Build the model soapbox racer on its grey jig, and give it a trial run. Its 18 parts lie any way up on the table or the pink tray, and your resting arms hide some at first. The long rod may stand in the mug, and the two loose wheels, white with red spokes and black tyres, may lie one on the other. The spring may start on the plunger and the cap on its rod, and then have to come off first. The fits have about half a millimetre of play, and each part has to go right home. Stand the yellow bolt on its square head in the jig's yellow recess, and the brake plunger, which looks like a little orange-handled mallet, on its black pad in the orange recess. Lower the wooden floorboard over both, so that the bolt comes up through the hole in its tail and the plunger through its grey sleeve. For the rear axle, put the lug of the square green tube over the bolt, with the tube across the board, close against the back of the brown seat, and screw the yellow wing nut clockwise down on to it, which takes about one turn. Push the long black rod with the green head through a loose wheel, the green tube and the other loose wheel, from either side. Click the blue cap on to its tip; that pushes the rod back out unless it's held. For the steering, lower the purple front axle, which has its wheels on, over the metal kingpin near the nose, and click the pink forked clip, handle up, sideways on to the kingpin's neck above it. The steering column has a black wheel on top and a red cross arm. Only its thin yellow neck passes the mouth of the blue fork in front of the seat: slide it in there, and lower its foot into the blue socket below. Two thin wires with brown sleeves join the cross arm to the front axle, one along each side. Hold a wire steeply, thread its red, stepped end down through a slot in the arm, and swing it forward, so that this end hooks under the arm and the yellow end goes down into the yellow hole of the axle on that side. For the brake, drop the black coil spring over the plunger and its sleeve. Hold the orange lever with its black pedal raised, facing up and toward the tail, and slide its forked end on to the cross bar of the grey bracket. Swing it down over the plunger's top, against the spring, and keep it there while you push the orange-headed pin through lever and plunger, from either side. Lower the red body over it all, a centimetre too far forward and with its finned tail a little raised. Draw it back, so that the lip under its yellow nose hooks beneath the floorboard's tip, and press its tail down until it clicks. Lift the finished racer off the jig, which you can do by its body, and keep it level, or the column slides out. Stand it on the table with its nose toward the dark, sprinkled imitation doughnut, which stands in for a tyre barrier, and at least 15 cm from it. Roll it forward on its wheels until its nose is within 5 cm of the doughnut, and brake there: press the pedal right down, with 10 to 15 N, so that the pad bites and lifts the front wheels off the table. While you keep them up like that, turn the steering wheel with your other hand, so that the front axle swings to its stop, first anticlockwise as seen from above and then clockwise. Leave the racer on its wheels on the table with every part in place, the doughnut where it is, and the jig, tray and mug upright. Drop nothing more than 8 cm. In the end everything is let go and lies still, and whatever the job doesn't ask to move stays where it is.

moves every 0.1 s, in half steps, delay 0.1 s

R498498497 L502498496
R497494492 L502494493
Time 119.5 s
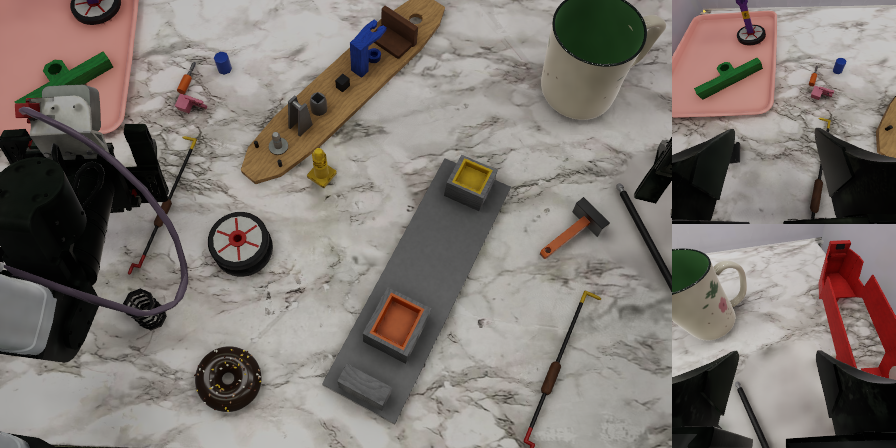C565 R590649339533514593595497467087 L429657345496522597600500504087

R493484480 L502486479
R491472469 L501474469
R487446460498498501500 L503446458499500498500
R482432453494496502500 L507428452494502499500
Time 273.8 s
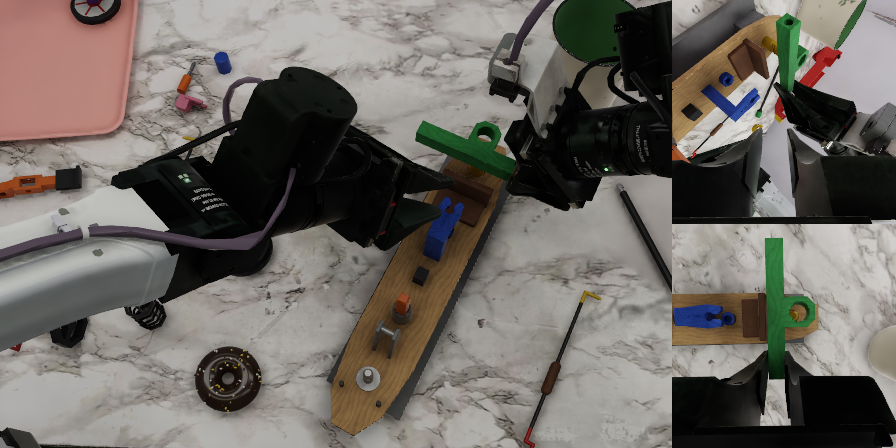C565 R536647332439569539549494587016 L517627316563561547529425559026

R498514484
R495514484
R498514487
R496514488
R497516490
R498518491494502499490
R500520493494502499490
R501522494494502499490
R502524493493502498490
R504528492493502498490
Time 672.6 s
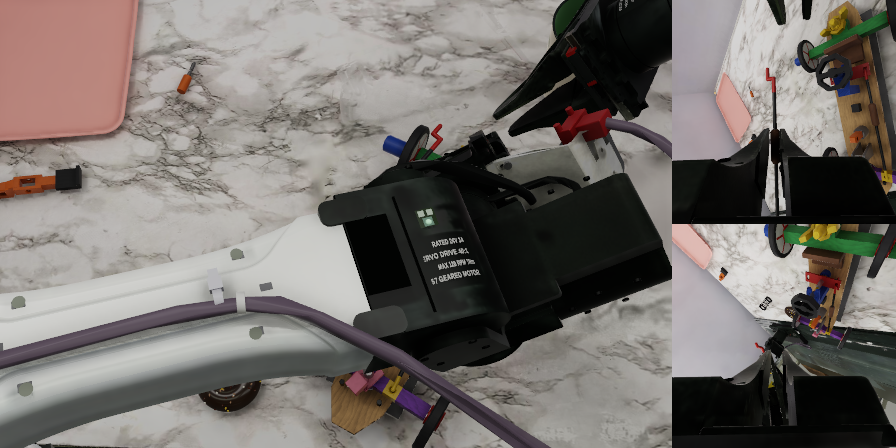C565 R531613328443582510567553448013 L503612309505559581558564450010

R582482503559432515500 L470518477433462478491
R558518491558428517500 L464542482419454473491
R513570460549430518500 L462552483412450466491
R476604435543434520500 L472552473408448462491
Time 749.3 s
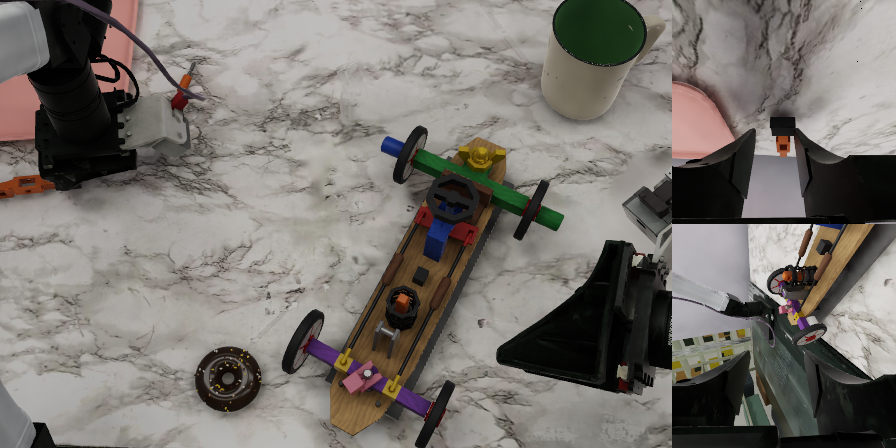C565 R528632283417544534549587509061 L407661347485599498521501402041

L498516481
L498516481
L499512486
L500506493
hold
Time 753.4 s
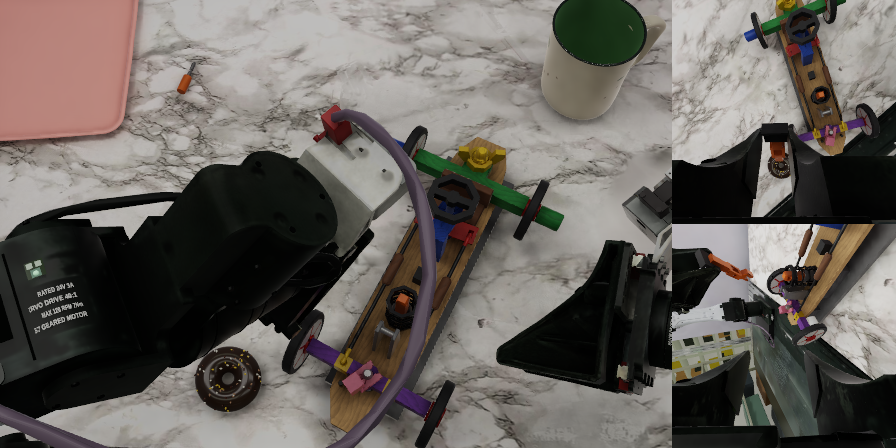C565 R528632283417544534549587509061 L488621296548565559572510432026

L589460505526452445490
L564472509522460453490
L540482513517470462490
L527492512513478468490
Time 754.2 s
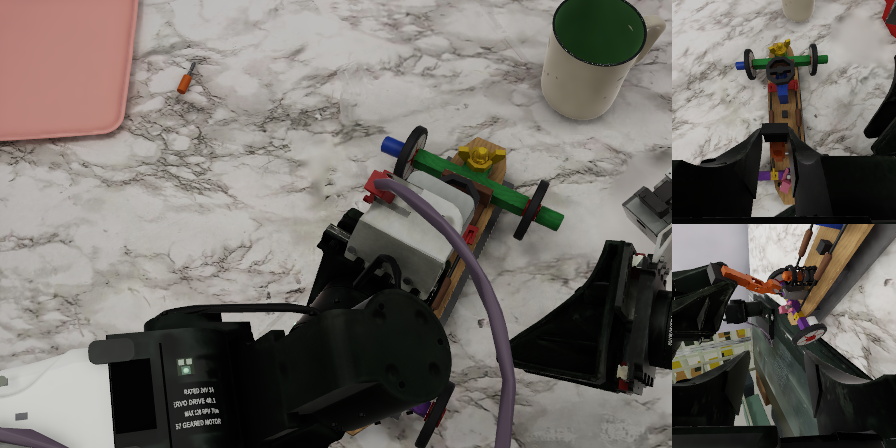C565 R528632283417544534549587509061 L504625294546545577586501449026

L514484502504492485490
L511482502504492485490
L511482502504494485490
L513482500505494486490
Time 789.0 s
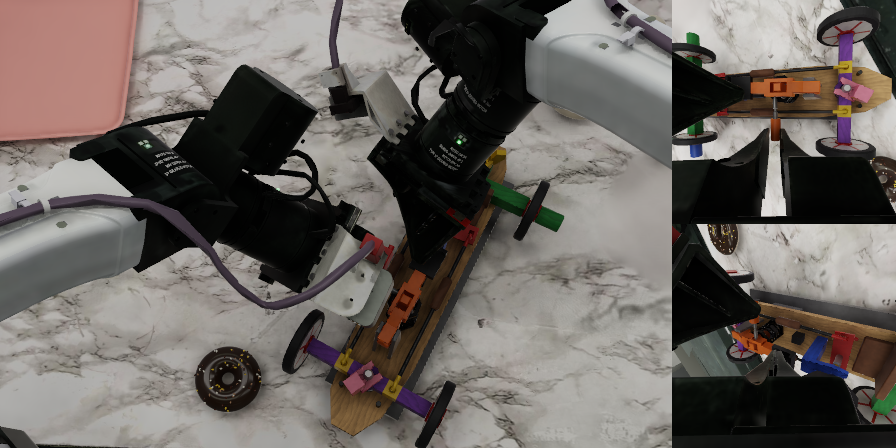C565 R510643309448582476538548579000 L493644307572567480455523414010

L498504494
L498504494
L498504494
L498504494
L496502495
L498502497
L498502497
L498502497
L498502497
hold
L496500505
L496498505
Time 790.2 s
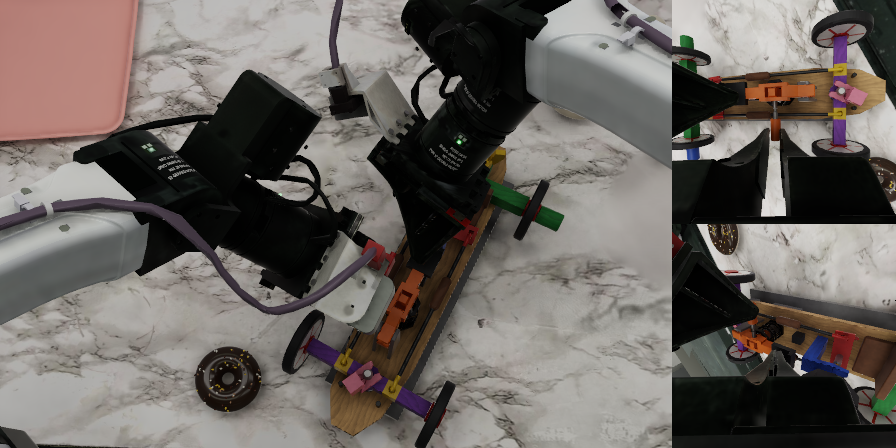C565 R510643309448582476538548579000 L493644306571567479454522414010

L496498505
L498500504
L498498504
L500498503
L501500502
L503498500
L504498499
L506498498
L508498497
L508498497
L509498496
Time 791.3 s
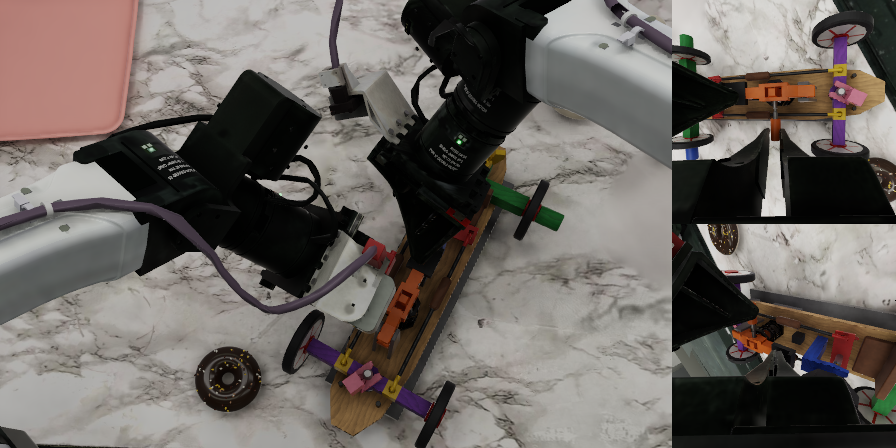C565 R510643309448582476538548579000 L493644306571567479454521414010

L511498494
L514498495
L512498493
L511498494
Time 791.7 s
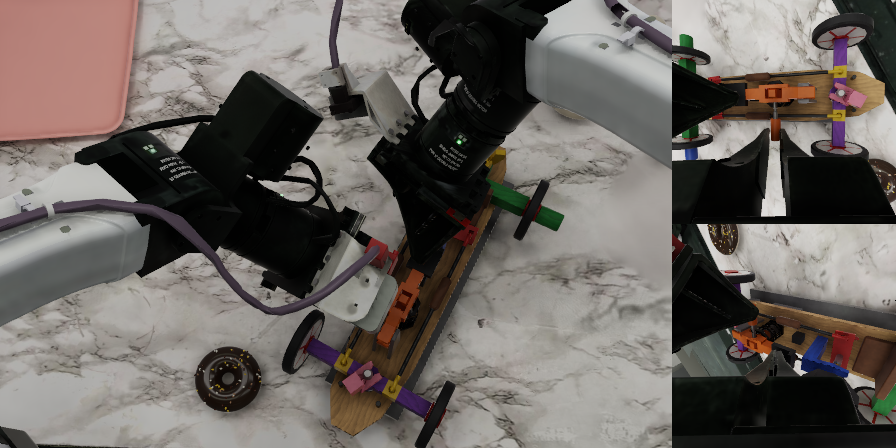C565 R510643309448582476538548579000 L493644306571567479455521413010

L511498494
L509498496
L509498496
L509498496
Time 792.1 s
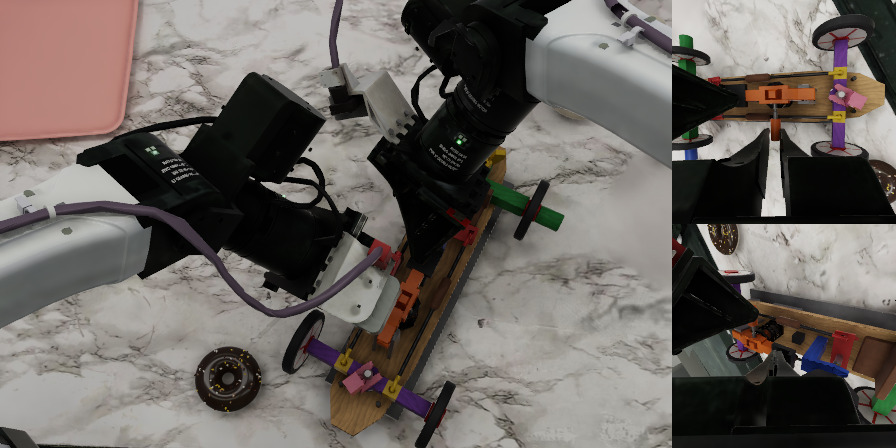C565 R510643309448582476538548579000 L493644305571567479455521413010

L506498498
L503498498
hold
hold
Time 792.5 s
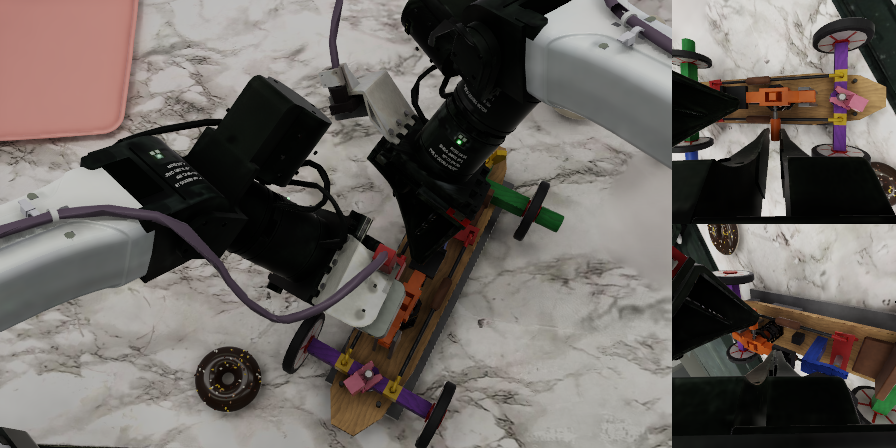C565 R510643309448582476538548579000 L494644305571567479454522414010

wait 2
L502498499
L503498498
L506498498
L508498497
L508498497
L508498497
L508498497
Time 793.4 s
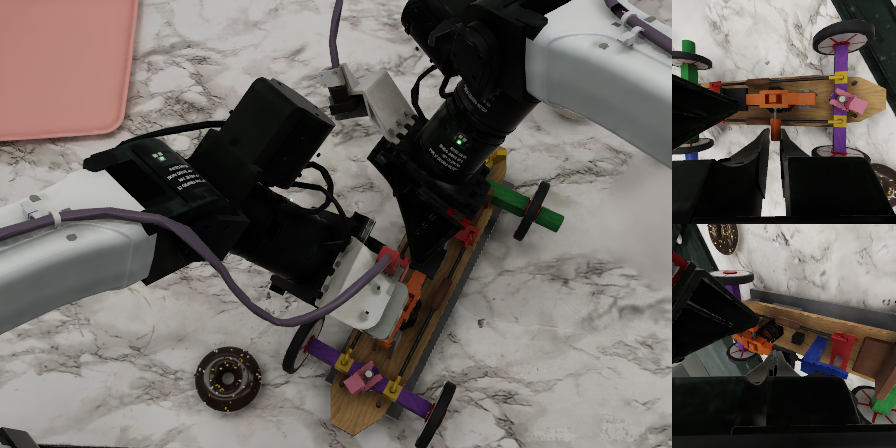C565 R510643309448582476538548579000 L495644305571567480454522414010

L508498497
L509498496
L508498497
L508498497
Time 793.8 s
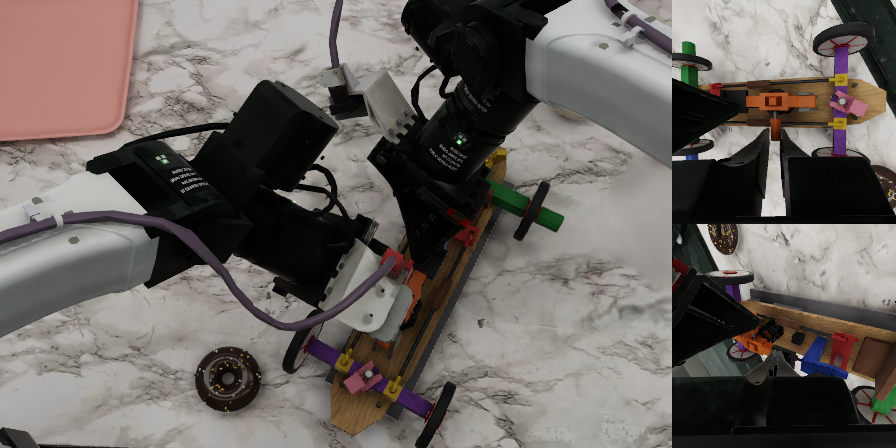C565 R510643309448582476538548579000 L495644304571568480454522414010

L506498498
L506498498
L504498499
L504498499
L504498499
L504498499
L504498499
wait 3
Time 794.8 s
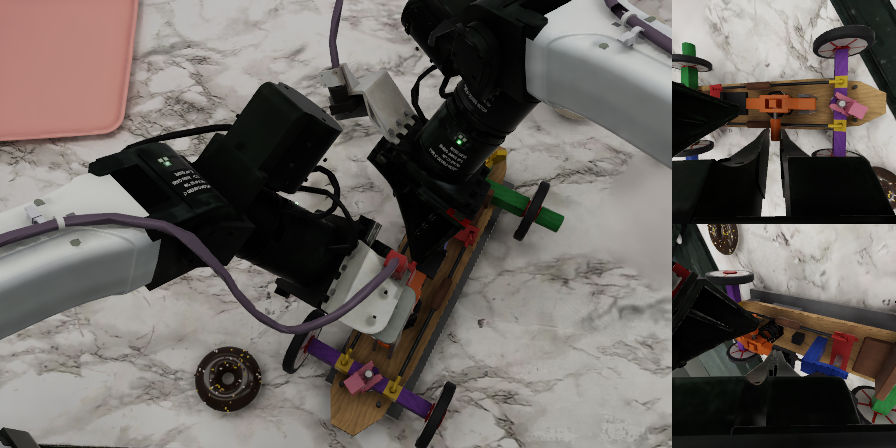C565 R510643309448582476538548579000 L496644304571568480455522414010

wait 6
L504498499
L506498498
L508498497
L508498497
L509498496
L512498496
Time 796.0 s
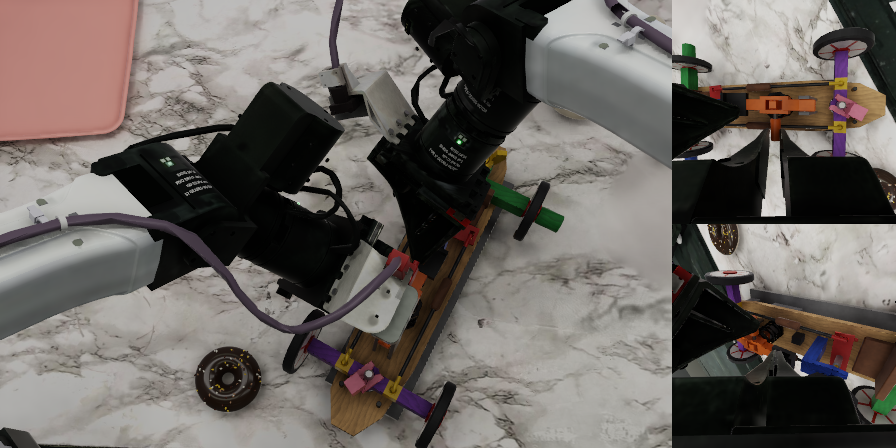C565 R510643309448582476538548579000 L496644304571567480455521413010

L512498496
L511498494
L509500496
L509500496
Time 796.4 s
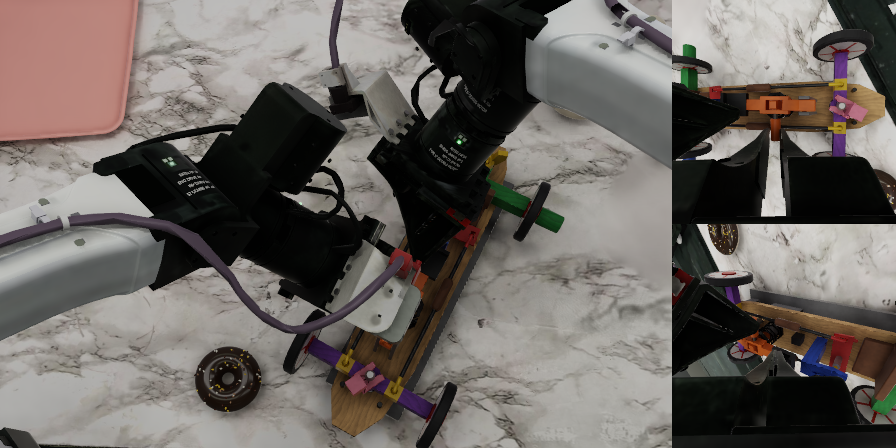C565 R510643309448582476538548579000 L497644304571567479455521413010

L508500497
L508500497
L509500498
L504500499
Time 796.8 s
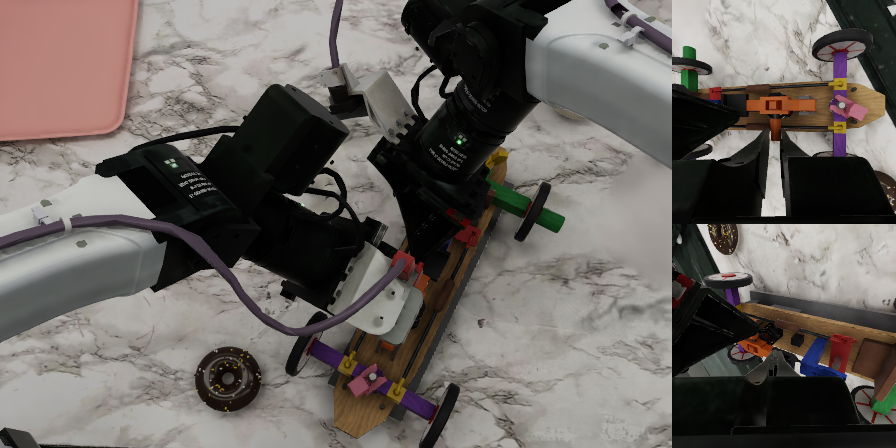C565 R510643309448582476538548579000 L497644303571567479455521413010

hold
L496500505
L496500505
L496500505
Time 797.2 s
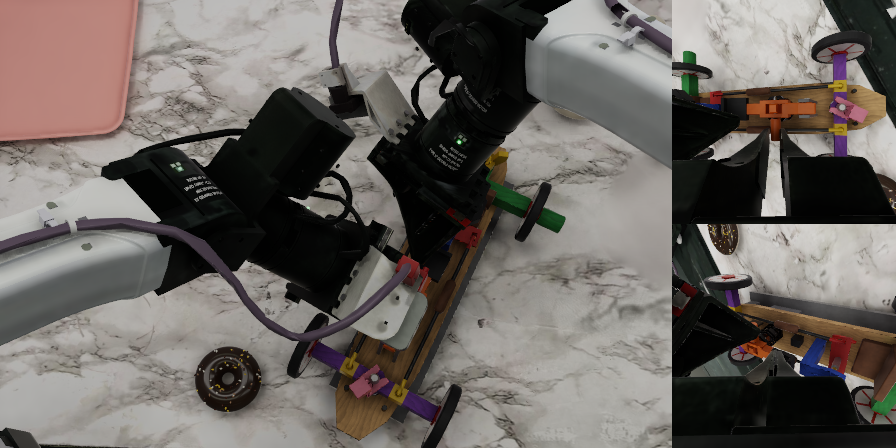C565 R510643309448582476538548579000 L498644303571567479454522414010

L496500505
L498500504
L498500504
L498500504
L498500504
L498500504
L498500504503500500491
L497500502507500500491
L498498501510500497491
L498498501515500496491
L500498500516500495491
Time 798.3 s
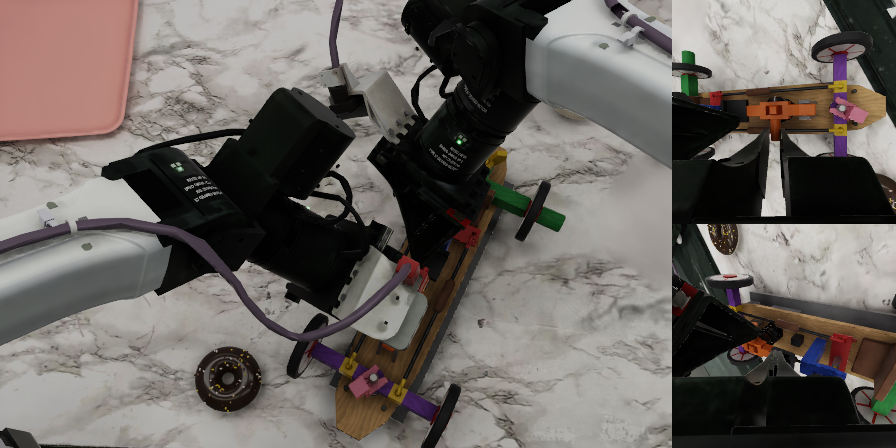C565 R510643309448582476538548579000 L498644303571567479454522414010

L499498498519500496491
L499498498519500496491
L498498501516500498491
L498498504510500500491
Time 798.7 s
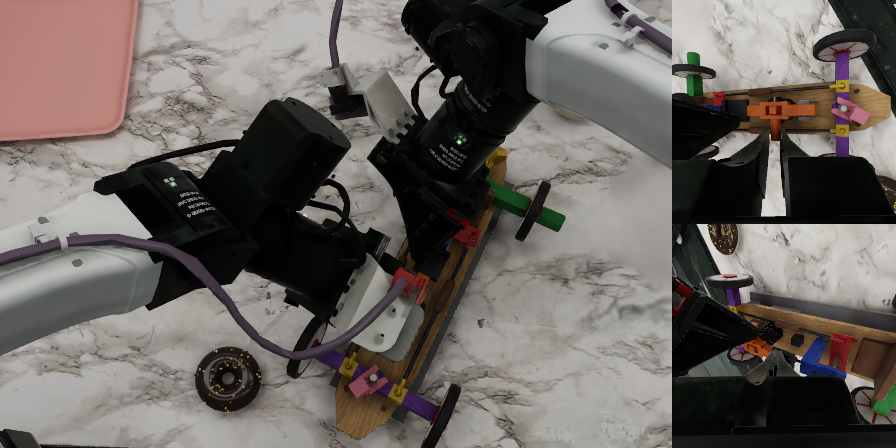C565 R510643309448582476538548579000 L498644303572567482454527415010

L498498504502500503491
L498498504499500506491
L498498504495500506491
L498498504490500510491
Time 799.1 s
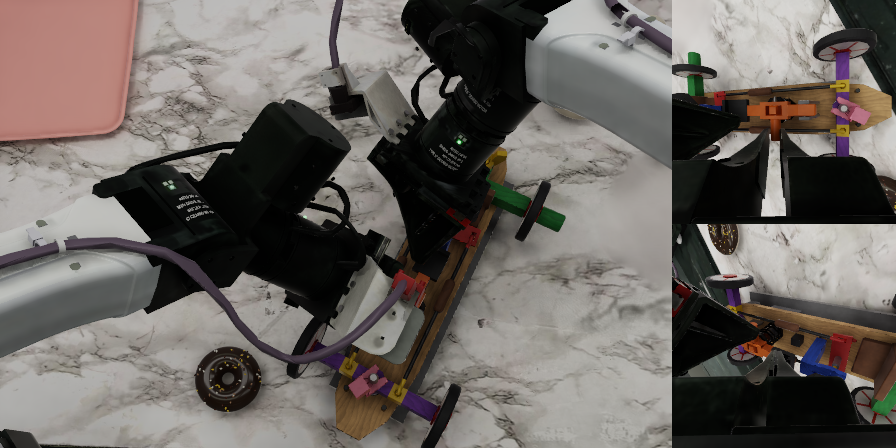C565 R510643309448582476538548579000 L498644303572567482454527415010

L498498504487500510491
L498498504487500510491
L498498504489500506491
L498498504491500504491
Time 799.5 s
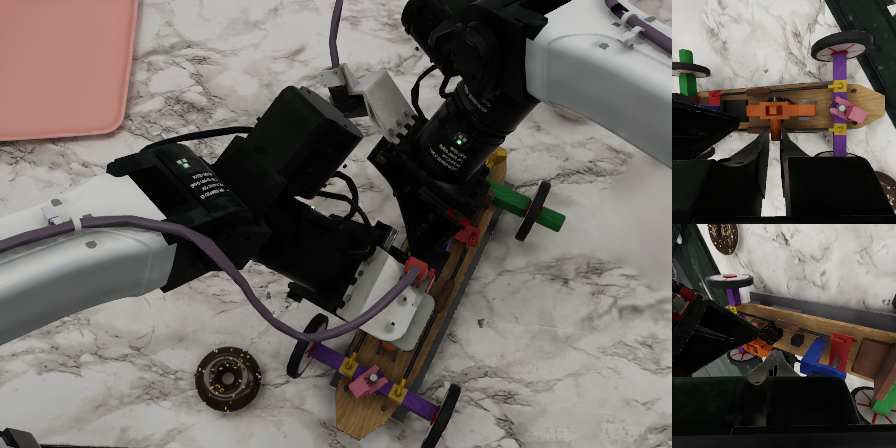C565 R510643309448582476538548579000 L498644303569569479453520414010

L498498504495500504491
L498498504
L498498504
L498498504
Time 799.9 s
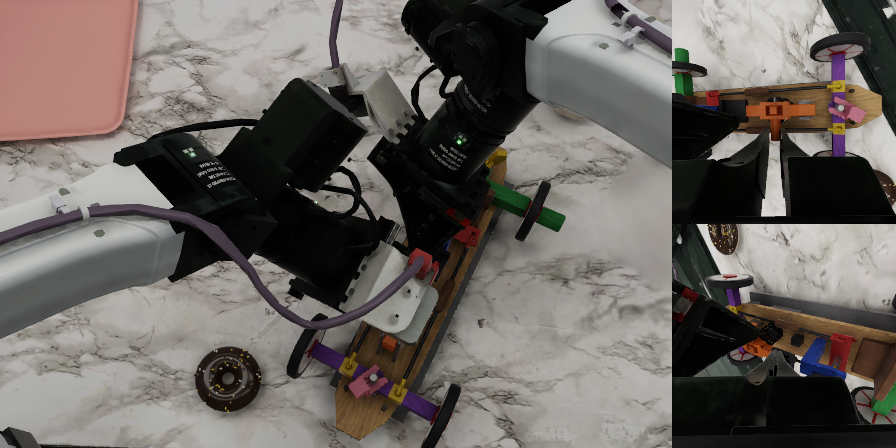C565 R510643309448582476538548579000 L498644303568570477453517413010

L498498504
hold
hold
hold
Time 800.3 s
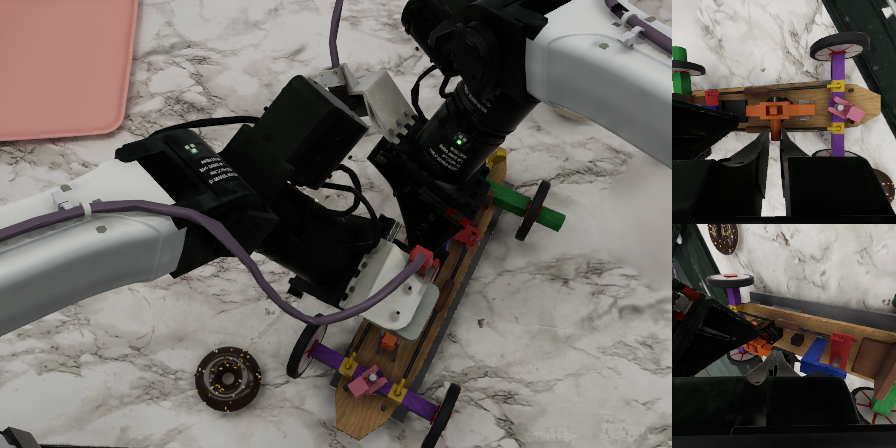C565 R510643309448582476538548579000 L498644303567570476453516413010

hold
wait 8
L500498500499500498514
L500498500499500498514
L500500500500500500513
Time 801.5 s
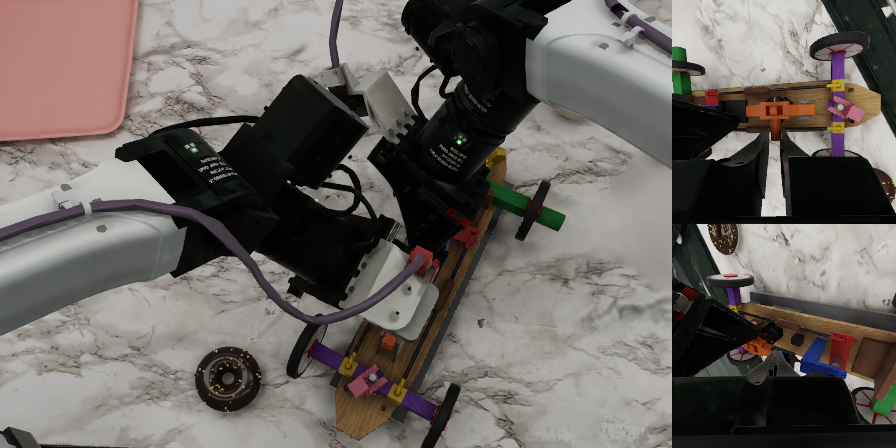C565 R510643309448582476538548579000 L498643303568569476452516414016

L497506502
L492510503504496505500
L492510506504496505500
L492510506504496505500
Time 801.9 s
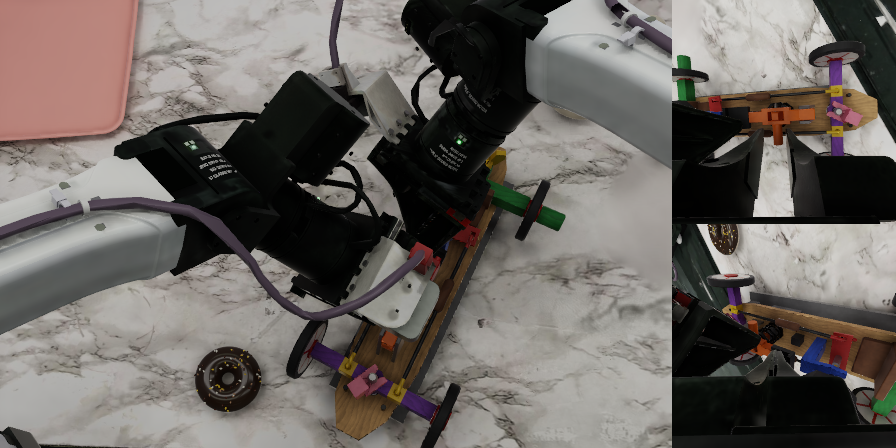C565 R510643309448582476538548579000 L499642302569568474452516414023

L492510506504496505500
L491508504504496505500
L490498503
L487486500
R500496500 L483470498
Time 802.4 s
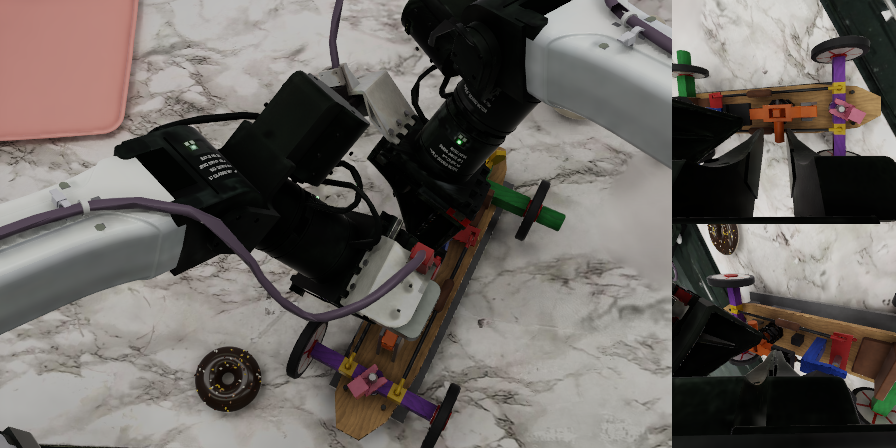C565 R510643309448582476538548579000 L499643303568569476453517414023

R500494500 L481456494
R500486500 L483452498
R500478500 L488450501
R501464502500500500514 L493464500
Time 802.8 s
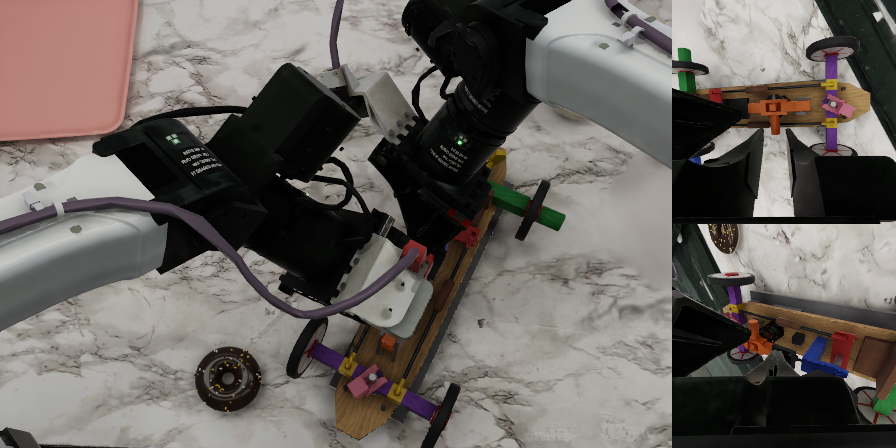C565 R511643309448582475539548579000 L497639302567570476453516413023

R499450506501500502505 L494476499
R508434507504500502506 L496482498
R517428502505500504500 L498482501
R547426492504500502505 L500482503
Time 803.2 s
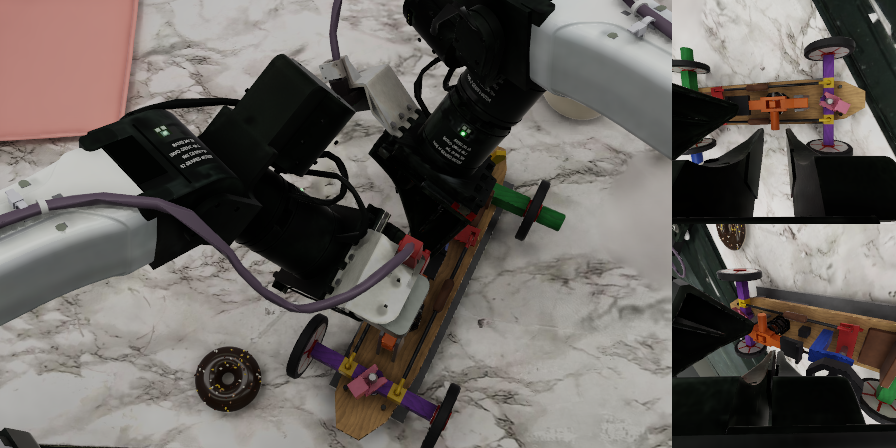C565 R512638308449582474539549578002 L496638302567571476453515413023

R569424485504500502505 L502480503
R600426490506504501506 L502482503
R621434494506508498505 L503486500
R641454514507522490505 L502494499
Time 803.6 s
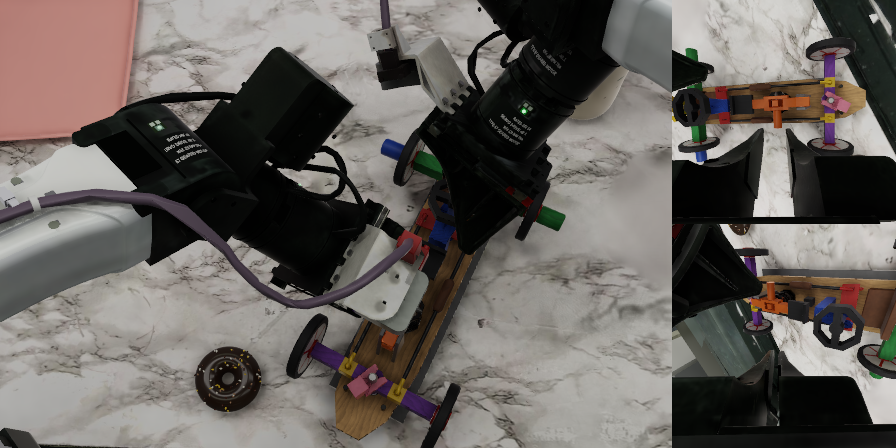C565 R522628307448582477543548576006 L496636303567570477453516413023

R650476529507532482500
R657500552506546475505
R657514569507554472500
R659522581509560468505
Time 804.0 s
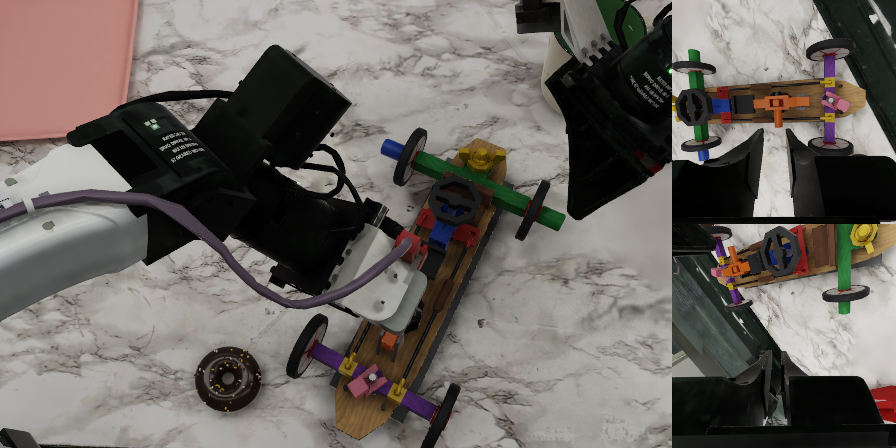C565 R545622313450586493562541567011 L496635303567570477453517413023

R658522589510564467500
R657520602512568466500
R660520615515570466500
R662522625516572465500
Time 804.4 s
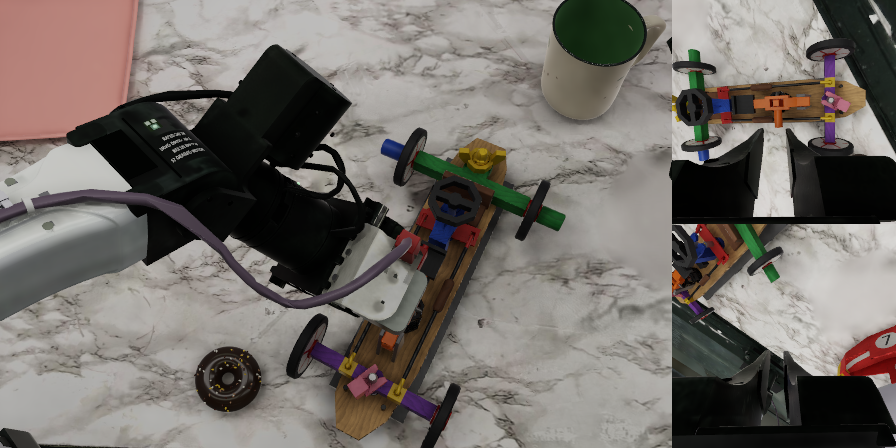C565 R570624321464593510586529543015 L496635303567570477453517413023

R665526626516572465500
R668524626516574465500
R671522627518574464500
R659536618517570467500
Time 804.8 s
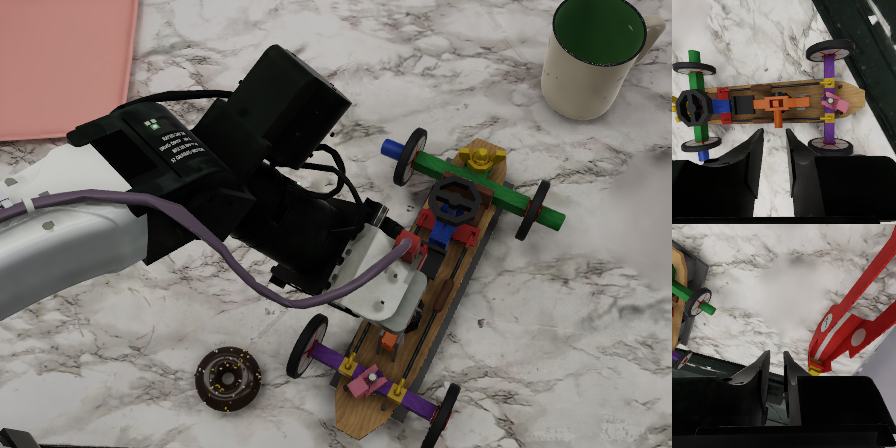C565 R593627336485596523599513511015 L496635302568570477453517414023

R645552609516564468500
R609578588512548476500
R583594580513536480500
R553598567512522486500
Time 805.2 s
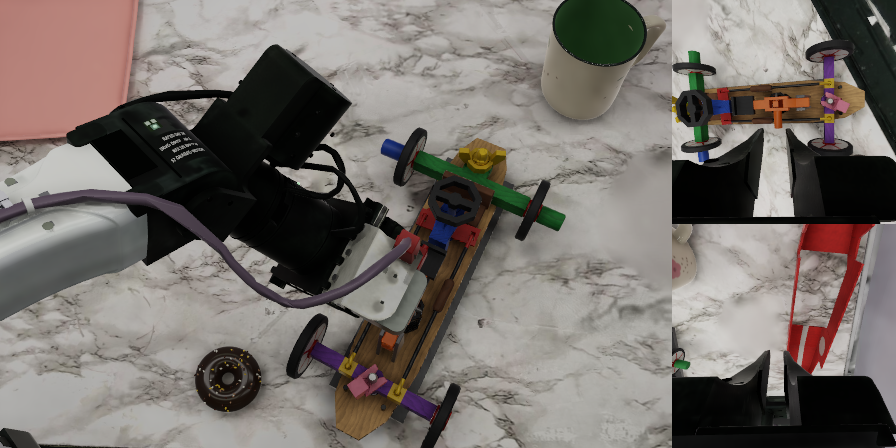C565 R611634346504596528598501483015 L496635302568570476453517414023

R531602551510512490500
R523586543507508492500
R517568540507504492500
R519544538508504494500
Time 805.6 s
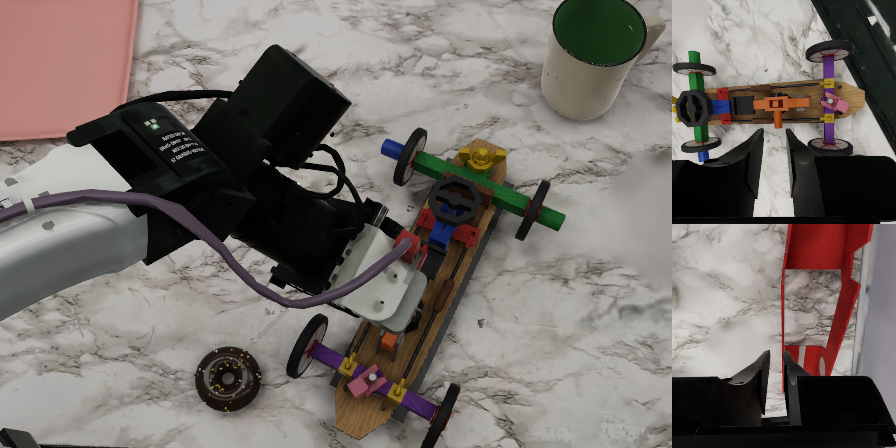C565 R614645349508595529597499477015 L496635302568570476453517414023

R517532532508504494500
R515528526504504495500
R511528522
R513526520
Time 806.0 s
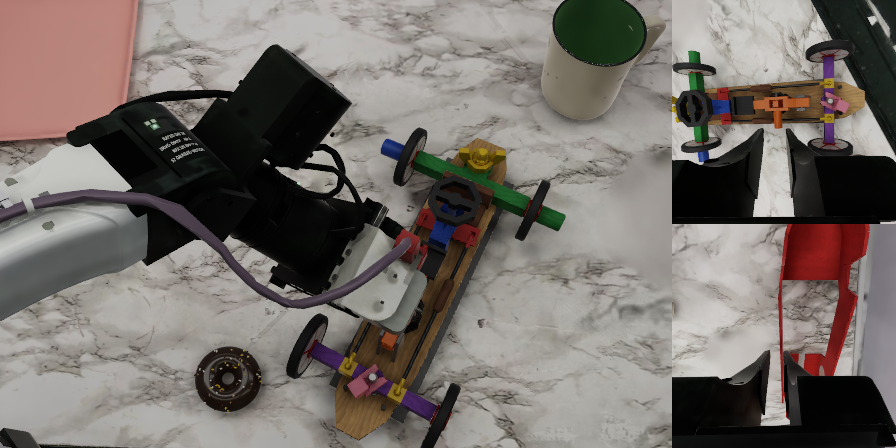C565 R615647351510594532597498476015 L496635302568570476453517414023

R512526519
R510524517
R508512514
R506500511
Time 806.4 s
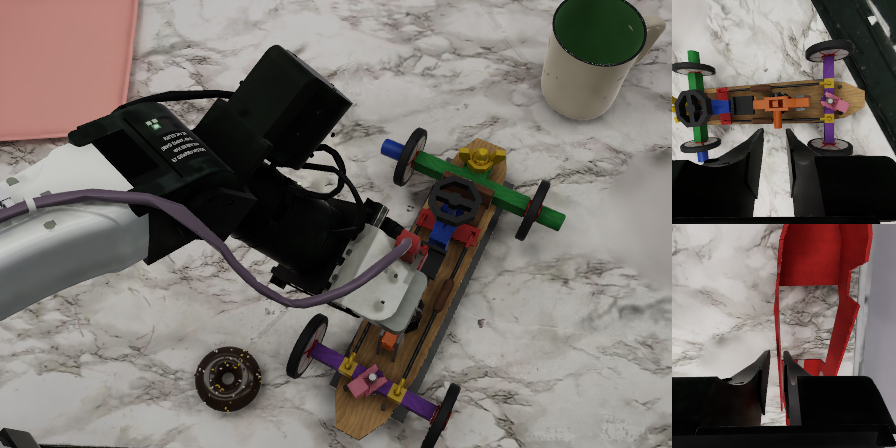C565 R616651352511595530597497475015 L496635302568570476453516414023

R503492508
R501492504
R500492503
R500494503
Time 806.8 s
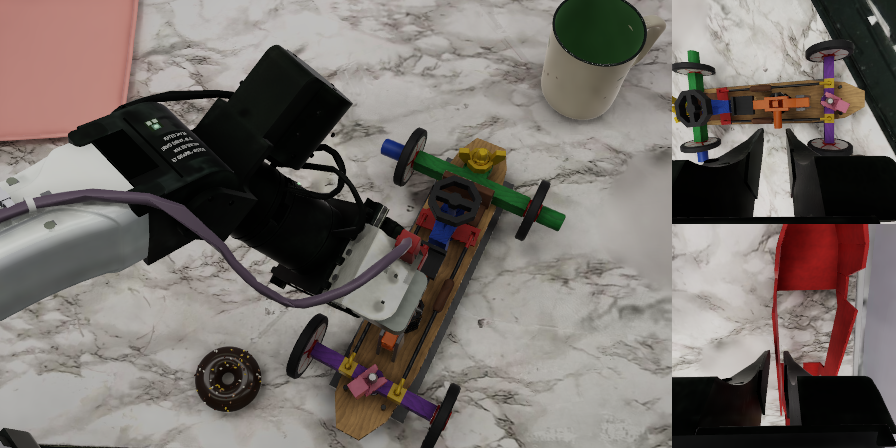C565 R617651353512594531597496474015 L496635302568570476453516414023

R500494503
R500494503
R500494503
R500494503
R498496501
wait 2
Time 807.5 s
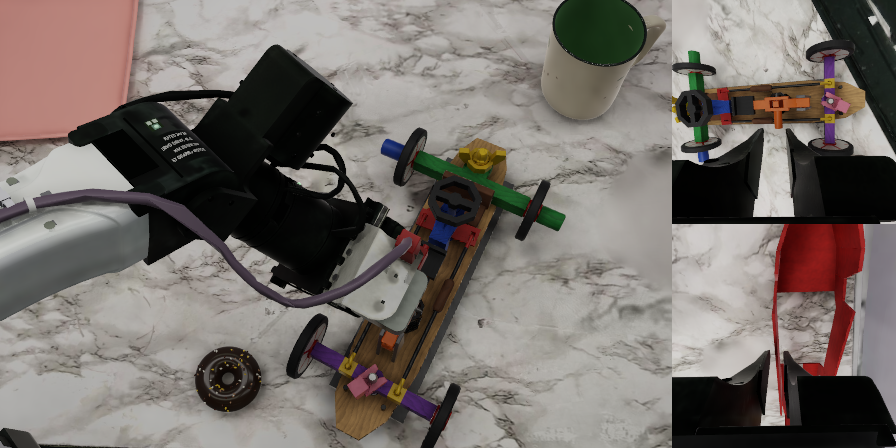C565 R617651354512594532597496474015 L496635302568570476453517414023

hold
R499504498
R497512500
R497528500
R497544500
R496558498
R494566492
R494564492
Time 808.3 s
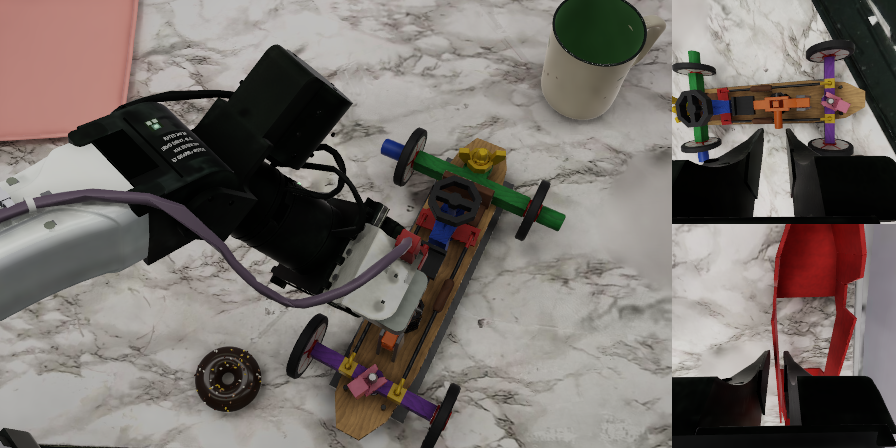C565 R617653355513593533597496474015 L496635302568570476453517414023

R495552494
R494548492
R494544492
R494548489
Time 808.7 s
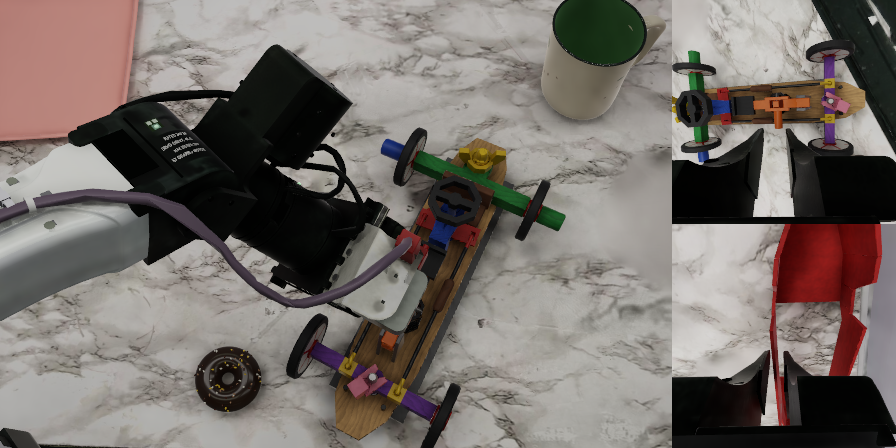C565 R617657355513593534597496474015 L496635302568570476453517414023

R493546488
R492548486495498504500
R492548486495498504500
R492544486494498502500
